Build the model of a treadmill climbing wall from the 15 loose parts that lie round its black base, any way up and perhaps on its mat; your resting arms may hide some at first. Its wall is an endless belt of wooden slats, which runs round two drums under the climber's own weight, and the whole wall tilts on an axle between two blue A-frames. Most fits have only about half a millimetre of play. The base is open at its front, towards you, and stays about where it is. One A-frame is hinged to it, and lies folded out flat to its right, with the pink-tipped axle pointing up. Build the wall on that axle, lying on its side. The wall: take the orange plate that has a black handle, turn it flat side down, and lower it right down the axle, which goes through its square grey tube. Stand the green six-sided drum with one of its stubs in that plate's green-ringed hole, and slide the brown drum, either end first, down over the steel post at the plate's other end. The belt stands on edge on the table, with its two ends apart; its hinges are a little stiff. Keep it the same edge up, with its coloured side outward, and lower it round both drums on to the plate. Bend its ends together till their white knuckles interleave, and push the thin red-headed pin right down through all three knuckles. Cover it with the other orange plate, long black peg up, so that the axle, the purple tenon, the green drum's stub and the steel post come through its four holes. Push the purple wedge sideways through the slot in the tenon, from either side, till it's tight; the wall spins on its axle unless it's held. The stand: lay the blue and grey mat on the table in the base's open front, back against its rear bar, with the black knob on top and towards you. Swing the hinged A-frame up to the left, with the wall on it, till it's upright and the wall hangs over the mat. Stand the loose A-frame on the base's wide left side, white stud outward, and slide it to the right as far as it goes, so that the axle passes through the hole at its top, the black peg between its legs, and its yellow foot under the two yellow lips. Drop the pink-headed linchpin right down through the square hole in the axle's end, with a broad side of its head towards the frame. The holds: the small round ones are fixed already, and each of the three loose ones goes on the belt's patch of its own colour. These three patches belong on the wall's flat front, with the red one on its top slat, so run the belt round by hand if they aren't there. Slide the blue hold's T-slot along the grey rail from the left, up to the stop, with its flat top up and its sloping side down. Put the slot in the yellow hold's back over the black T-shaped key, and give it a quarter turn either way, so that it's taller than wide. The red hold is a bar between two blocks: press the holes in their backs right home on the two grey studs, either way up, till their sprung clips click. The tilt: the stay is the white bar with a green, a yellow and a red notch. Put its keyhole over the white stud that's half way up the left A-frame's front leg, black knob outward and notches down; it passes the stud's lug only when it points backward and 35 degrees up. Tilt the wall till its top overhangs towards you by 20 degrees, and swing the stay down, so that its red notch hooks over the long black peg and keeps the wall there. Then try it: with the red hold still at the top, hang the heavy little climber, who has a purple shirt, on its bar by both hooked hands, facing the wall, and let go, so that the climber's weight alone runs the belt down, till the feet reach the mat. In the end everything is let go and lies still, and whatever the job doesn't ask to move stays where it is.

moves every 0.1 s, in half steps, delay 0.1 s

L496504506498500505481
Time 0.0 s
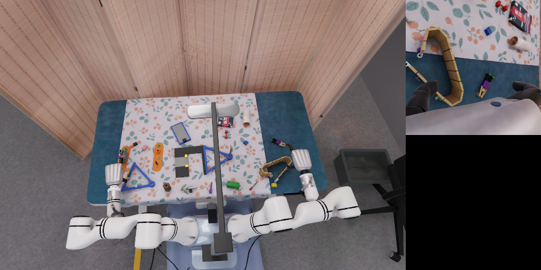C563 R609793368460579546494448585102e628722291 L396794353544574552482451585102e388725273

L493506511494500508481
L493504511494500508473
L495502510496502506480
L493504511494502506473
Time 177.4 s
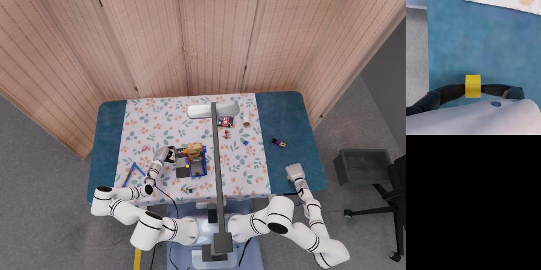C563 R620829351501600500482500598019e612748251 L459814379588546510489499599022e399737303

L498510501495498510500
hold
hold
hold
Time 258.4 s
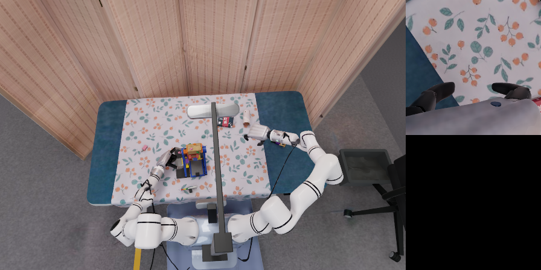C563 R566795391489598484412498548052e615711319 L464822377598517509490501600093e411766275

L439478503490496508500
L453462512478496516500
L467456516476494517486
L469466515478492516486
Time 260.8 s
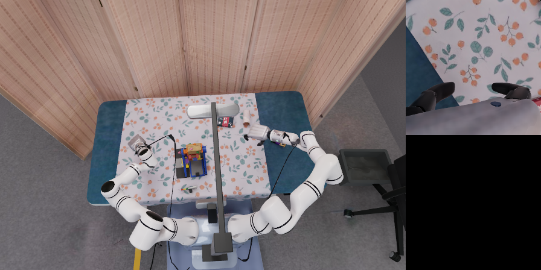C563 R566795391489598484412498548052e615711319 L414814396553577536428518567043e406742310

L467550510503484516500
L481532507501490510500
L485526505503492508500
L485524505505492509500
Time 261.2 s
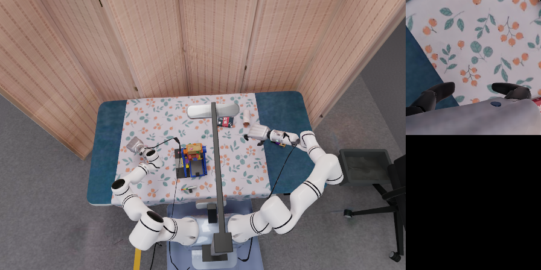C563 R566795391489598484412498548052e615711319 L408822398542580542420510560043e413749313

L485526501501492508500
L491522503500494506500
L492516503502494506500
L494514502501496504500
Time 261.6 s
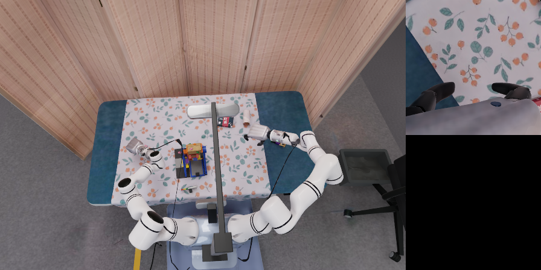C563 R566795391489598484412498548052e615711319 L405826399535582546417504555043e418752315

L492514501501496504500
L492514501501496504500
L494514500501496504500
L496510501
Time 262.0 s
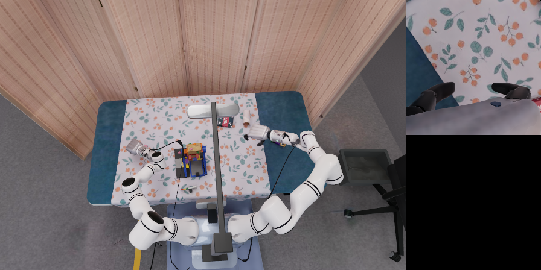C563 R566795391489598484412498548052e615711319 L403829400531582548415501553043e421753316

L500506500
hold
hold
hold
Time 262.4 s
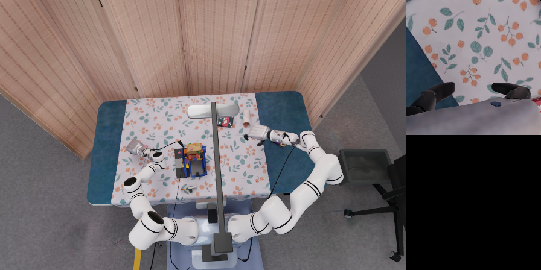C563 R566795391489598484412498548052e615711319 L403830400530582549415500552043e423754317

hold
L505516507
L510532517
L521536522
L521532522
L513520512500502500482
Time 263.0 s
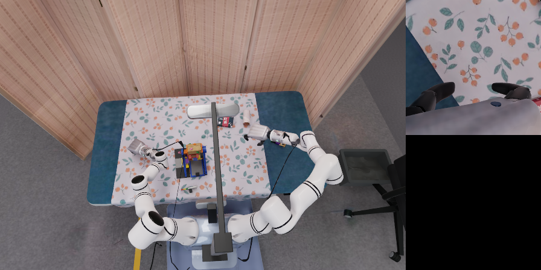C563 R566795391489598484412498548052e615711319 L404836403530582549414500552043e430756319

L509512507500502500482
L501504504500500500472
L503502501500500500478
L502500499500500500487
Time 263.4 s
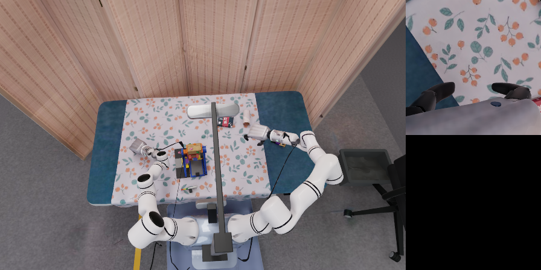C563 R566795391489598484412498548052e615711319 L405838404530582549415500552019e435757321

L502500499500500500487
L500500500500500500487
L497482499
L497466499
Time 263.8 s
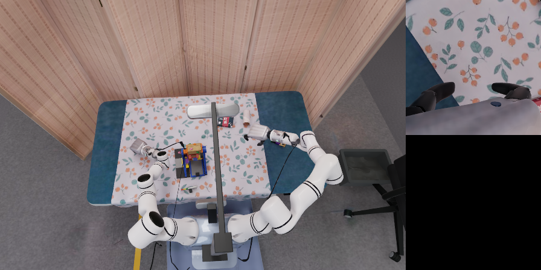C563 R566795391489598484412498548052e615711319 L406837404530582548415500553019e435756321

L494456500
L490456497
L493474498
L493492498
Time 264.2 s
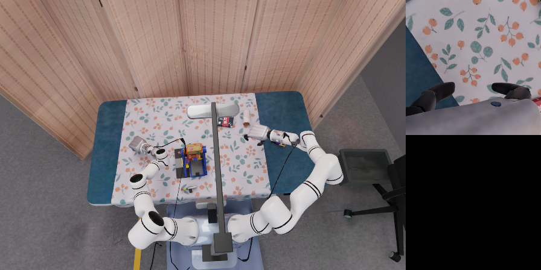C563 R566795391489598484412498548052e615711319 L406830405530582548415500553019e428754320

hold
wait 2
L501452502501500497490
L503406508501500496490
L499382520504500492490
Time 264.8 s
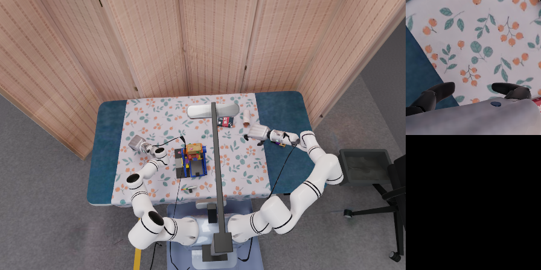C563 R566795391489598484412498548052e615711319 L407823405532582548416501554019e424751320

L506388523506502487490
L517396536508506480490
L523400547508506476490
L535406556513510470490
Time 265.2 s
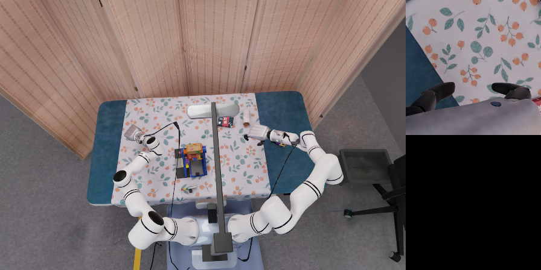C563 R566795391489598484412498548052e615711319 L409801411541576550418508556018e416740320

L546410562516512467490
L544426557516512467490
L545436554516512467490
L545448543515512465490
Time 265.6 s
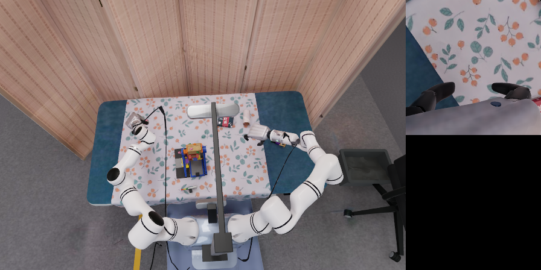C563 R566795391489598484412498548052e615711319 L418785422561560552426520564018e413732321

L543454538518512466490
L541466526518512466490
L538476518518512466490
L541486507518512468490
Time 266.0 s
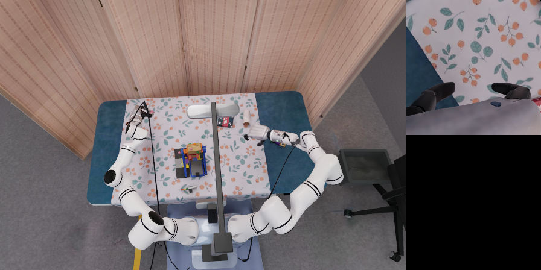C563 R566795391489598484412498548052e615711319 L427776429578536551438528573018e410733319

L544492497518512468490
L545500482520512467490
L544502474520512467490
L542510462521512469490
